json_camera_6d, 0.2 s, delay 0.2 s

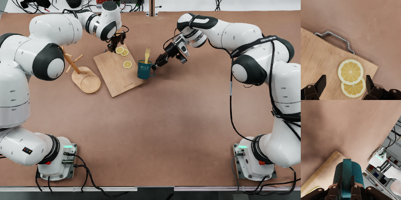R 21 -195 1079, -72 66 21, 13 43 -89, 18. L -209 -340 1176, -5 28 96, 59 -76 26, 76. Camera 1041, -1 -35 -94
{"right": {"position": [0.021, -0.195, 1.079], "rotation": [0.681, 0.616, 0.395, 0.129, 0.431, -0.893], "gripper": 0.018}, "left": {"position": [-0.209, -0.340, 1.176], "rotation": [-0.804, -0.581, 0.126, 0.592, -0.764, 0.258], "gripper": 0.076}}

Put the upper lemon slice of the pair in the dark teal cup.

{"right": {"position": [0.022, -0.195, 1.079], "rotation": [0.681, 0.616, 0.395, 0.129, 0.430, -0.894], "gripper": 0.000}, "left": {"position": [-0.207, -0.343, 1.198], "rotation": [-0.865, -0.466, 0.183, 0.501, -0.811, 0.302], "gripper": 0.076}}
